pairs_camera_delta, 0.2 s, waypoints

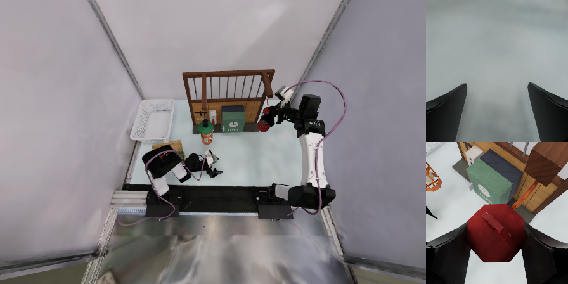R 262 -140 774, -62 -43 65, 73 -61 30, 57. L 38 141 972, 94 -11 32, 26 83 -49, 84. Camera 961, -2 -50 -86

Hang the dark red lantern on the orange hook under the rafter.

R: position x=-5 y=-2 z=+5 rotation rx=-0.2 ry=-1.5 rz=-1.6 grip=-40 | L: position x=+0 y=+0 z=+0 grip=+1
